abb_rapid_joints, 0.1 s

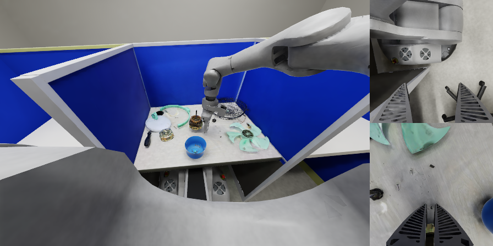R joints 16 -12 -122 -72 -108 60 -34, 286 -71 33, 0 0 -100, -95 33 0, 18. L joints 166 21 -10 -155 73 15 -65, -179 279 -78, 16 0 -99, -99 0 -16, 119. Base. Head 4 42. Camera -241 28 556, 75 7 -66, 6 -100 -3
T_ROB_R: MoveAbsJ [16.4,-11.6,-122.2,-71.8,-107.7,60.0,-34.5], vmax, fine, tool0;
T_ROB_R: g_MoveTo 18.1;
T_ROB_L: MoveAbsJ [165.6,20.6,-9.6,-155.5,72.9,14.7,-64.6], vmax, fine, tool0;
T_ROB_L: g_MoveTo 118.7;
Set_base [0.0,0.0,0.0];
Set_head [4.3,41.8];

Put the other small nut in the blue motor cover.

T_ROB_R: MoveAbsJ [16.0,-10.3,-122.6,-70.3,-108.1,59.7,-35.6], vmax, fine, tool0;
T_ROB_R: g_MoveTo 18.5;
